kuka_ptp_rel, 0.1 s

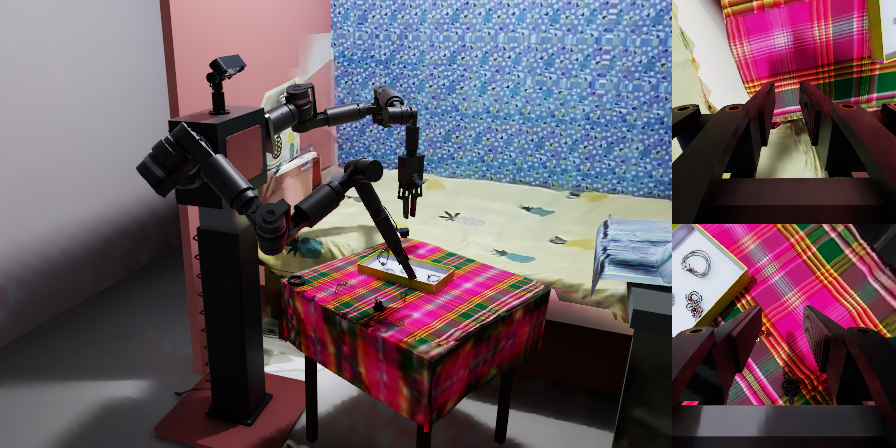R joints -41 65 67 -93 44 89 28, 589 -96 112, 40 24 -88, 46 -89 -3, 40. L joints 2 30 -8 -97 -98 82 -26, 482 358 132, 1 0 -100, -57 -82 0, 24. Camera 930 -1681 847, -32 88 -34, 94 34 0

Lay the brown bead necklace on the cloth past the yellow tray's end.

R: PTP_REL {A1 -2.08, A2 -2.76, A3 -0.55, A4 -4.59, A5 1.49, A6 -0.03, A7 2.04}
R: GRIP(40.5)
L: GRIP(24.8)
